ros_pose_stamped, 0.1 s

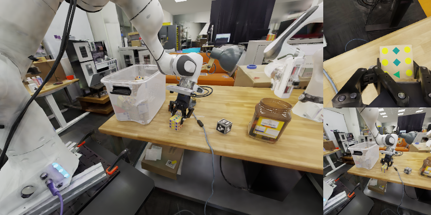R 487 -205 78, -44 7 -89, 12 99 2, 56. Camera -3 -472 476, 70 52 -49, 57 -82 -6
pose: {position: {x: 0.4866, y: -0.2048, z: 0.0782}, orientation: {x: -0.056, y: -0.971, z: -0.022, w: 0.230}}
gripper: {position: 0.0557}

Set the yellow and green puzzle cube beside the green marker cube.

pose: {position: {x: 0.4925, y: -0.2080, z: 0.0563}, orientation: {x: -0.064, y: -0.973, z: -0.017, w: 0.222}}
gripper: {position: 0.0158}
